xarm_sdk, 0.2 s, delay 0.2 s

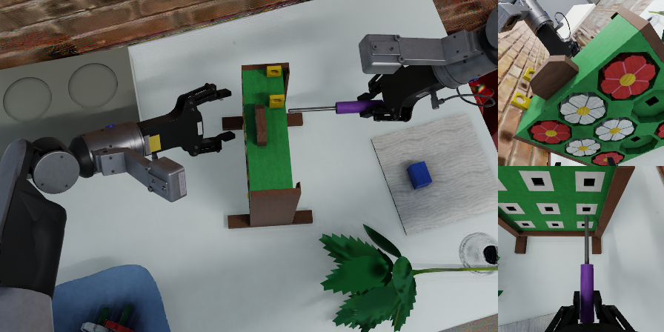R 452 -257 121, 13 55 -83, 98 -22 1, 17. L 497 -44 116, 16 -92 -36, -69 16 -70, 60. Camera 157 14 980, 28 -8 -96, -28 -96 0
right.set_servo_cartesian([451.5, -256.7, 121.0, 179.5, -34.1, 77.8])
right.set_gripper_position(204)
left.set_servo_cartesian([497.1, -44.5, 116.1, -117.0, -37.8, -152.9])
left.set_gripper_position(728)

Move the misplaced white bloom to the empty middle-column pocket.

right.set_servo_cartesian([451.6, -251.9, 121.2, 179.5, -34.2, 77.9])
right.set_gripper_position(0)
left.set_servo_cartesian([494.6, -56.4, 117.7, -116.8, -37.8, -153.2])
